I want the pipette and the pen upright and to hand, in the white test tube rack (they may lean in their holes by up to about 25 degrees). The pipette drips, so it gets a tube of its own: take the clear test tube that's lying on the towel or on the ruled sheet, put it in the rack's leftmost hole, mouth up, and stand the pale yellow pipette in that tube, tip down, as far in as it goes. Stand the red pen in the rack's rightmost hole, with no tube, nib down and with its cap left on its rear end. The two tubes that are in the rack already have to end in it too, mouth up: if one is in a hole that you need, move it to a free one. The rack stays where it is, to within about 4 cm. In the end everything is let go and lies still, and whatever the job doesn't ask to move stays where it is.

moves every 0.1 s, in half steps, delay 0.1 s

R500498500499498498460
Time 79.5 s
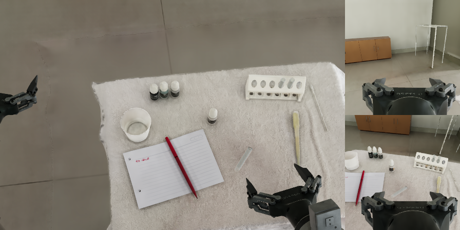C565 R549717322479560578596497528102e544675177 L410717383515527595599502484102e389709220

R499496498499494496460
R505494497493482489460e566466505
R511492493491474484460e597450513
R517496493489462476469
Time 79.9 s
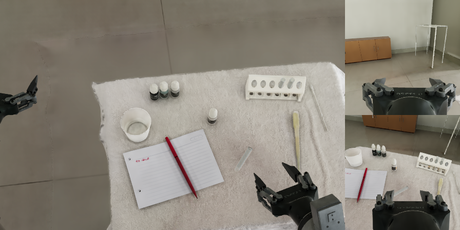C565 R549716322475563574593494536055e553672178 L410717383515527595599502484102e389709220

R515500494486454473481
R521502501487450466494
R517504502487446466500
R514504505489444466500e609424582
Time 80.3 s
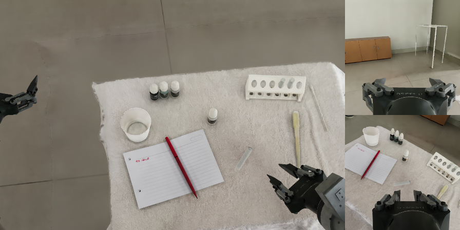C565 R551716321468573560576482562030e573661186 L410717383515527595599502484102e389709220

R514506507491444465500e594426587
R510508506491442467500
R509506510492442469500
R508508512494442469500
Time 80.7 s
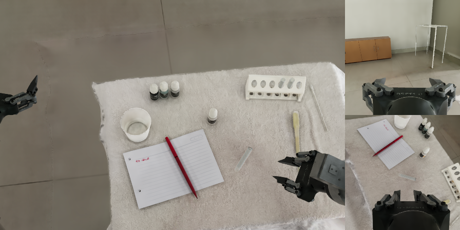C565 R553717321466586537532473591030e594646206 L410717383515527595599502484102e389709220

R506508515496440470500
R502508516495438474500
R503508520496438476500
R500512523495438481500
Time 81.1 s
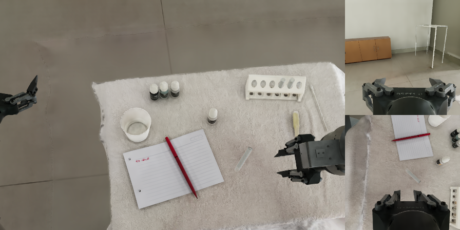C565 R554718324472594520483474595030e603636226 L410717383515527595599502484102e389709220

R498516523491438484500
R496518532488438487500
R492520539483440492500
R486524547476448496500
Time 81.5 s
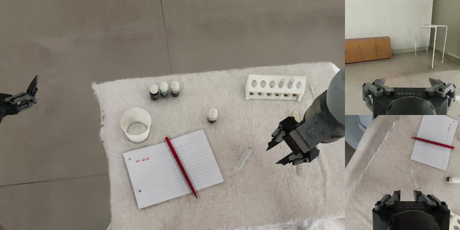C565 R552721330476597502440483578030e605626251 L410717383515527595599502484102e389709220

R482528557470456498500
R480532555474470497500
R483534550478482496500
R490528525485492498500
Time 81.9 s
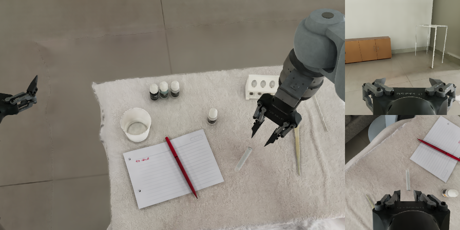C565 R547726340479595477420496559030e598618283 L410717383515527595599502484102e389709220

R497520513493498498500
R500510500e490492515
R499504498e494490508
hold
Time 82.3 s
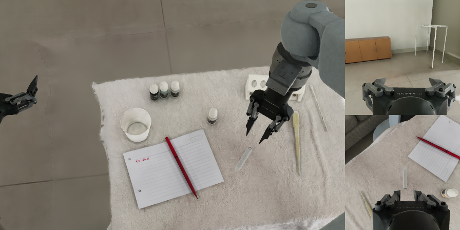C565 R546729342481594472418500558030e592617292 L410717383515527595599502484102e389709220

hold
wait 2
R497508497
R496514493500498500500
R496526486
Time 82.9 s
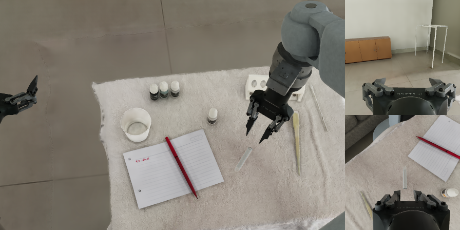C565 R546730342480594472418500557030e592617292 L410717383515527595599502484102e389709220

R496534485500496500500
R495534483
R494530485
R495522489
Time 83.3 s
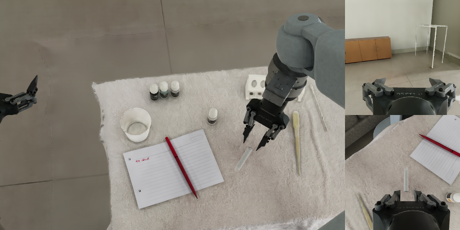C565 R545736340481594472417499556030e592619293 L410717383515527595599502484102e389709220

R498516492
R499510496499500498469
R501506498499500498469
R501502498500500500481
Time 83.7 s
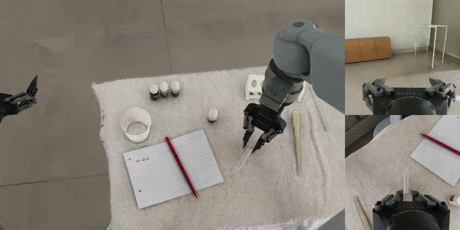C565 R544738339481594472417500556015e592620294 L410717383515527595599502484102e389709220

R501502498500500500489
R501502498500500500489
R501502498500500500489
hold
R502498499502500499490
R501494502506498500490
R499478519516494500490
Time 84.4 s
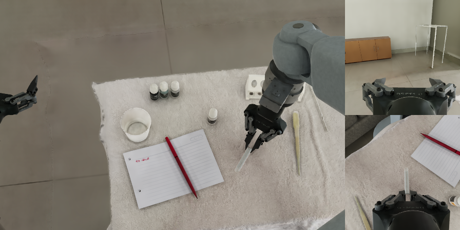C565 R544739339481594472417500555011e592620293 L410717383515527595599502484102e389709220

R497464534527492501490
R492454548540488504490
R491454552549484503490
R489454551555482504490
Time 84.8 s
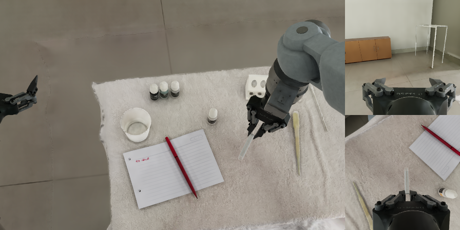C565 R545733347483598494413488547011e598619282 L410717383515527595599502484102e389709220

R488456549557480503490
R490460540555478504490
R492464539555478504490
R493468537552478502490
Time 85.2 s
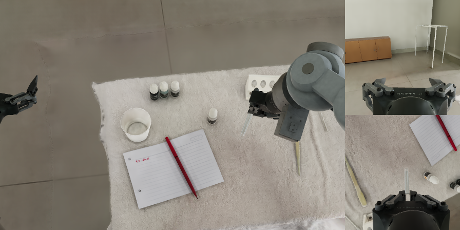C565 R545725358480592533407472523011e604623264 L410717383515527595599502484102e389709220

R494470533550476501490
R498472532549476499490
R502476531551476499490
R504478532552474494490
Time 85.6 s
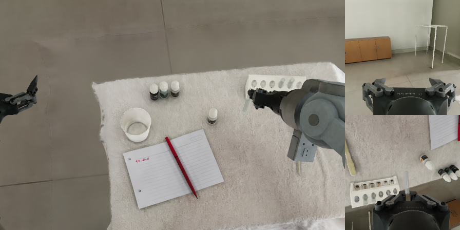C565 R544717367471573562405469492011e606627250 L410717383515527595599502484102e389709220

R511480532552476492490
R515480533547480489490
R520484534546482486490
R517488531538486486490
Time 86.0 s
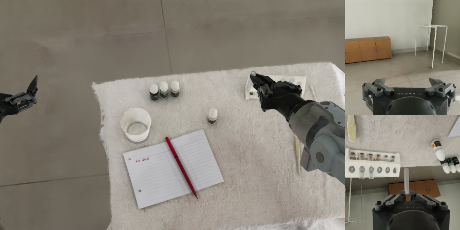C565 R545712374463550578407482468011e607628245 L410717383515527595599502484102e389709220

R520498521527492486490
R514500513516496491490
R510508506507498496490
R503504503
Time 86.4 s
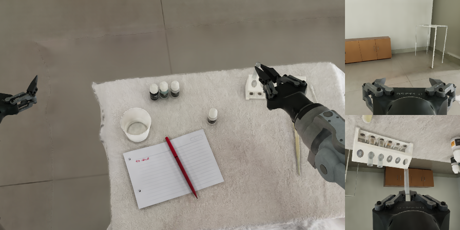C565 R548710379461535585409499458011e606628250 L410717383515527595599502484102e389709220

R502504501
hold
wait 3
R504500501
R506504500
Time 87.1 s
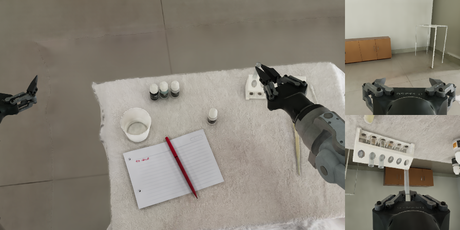C565 R549711379460534585409500458011e606628251 L410717383515527595599502484102e389709220

R504510501
R502514499
R500518500
R502522499
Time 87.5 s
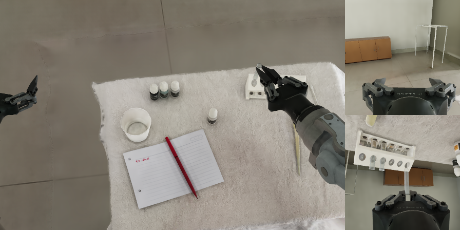C565 R549712379460534585409500458010e606628252 L410717383515527595599502484102e389709220

R502532499
R502538501
R502540499
R502538499
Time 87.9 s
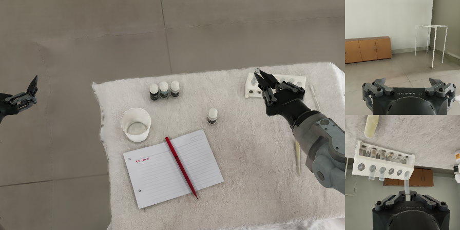C565 R549718380460534585409500458010e606628258 L410717383515527595599502484102e389709220

R502530499e494494539
R502524499e494494533
R501512502
R502508501
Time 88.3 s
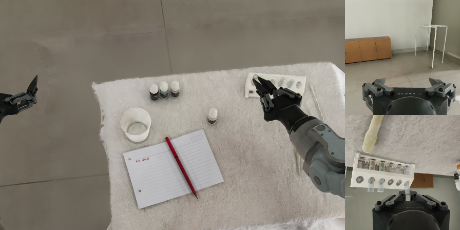C565 R549724379460534585409500458010e605628264 L410717383515527595599502484102e389709220

R502504499
hold
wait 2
R501500502500500500514
R501500502500500500512
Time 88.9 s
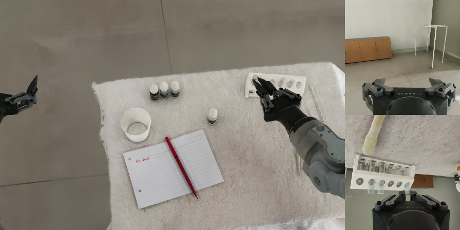C565 R549725379460534585409500458011e604628265 L410717383515527595599502484102e389709220

R500500500500500500509
hold
hold
hold
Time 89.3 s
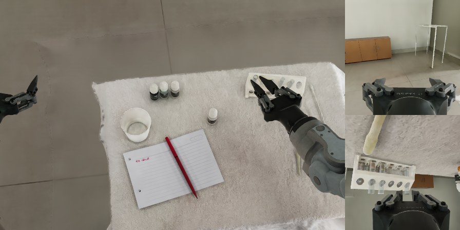C565 R549725380460534585409500458021e604628264 L410717383515527595599502484102e389709220

R503498495
R505494488
R513490470491510506508
R517488456483518515508
R513486449477528523506
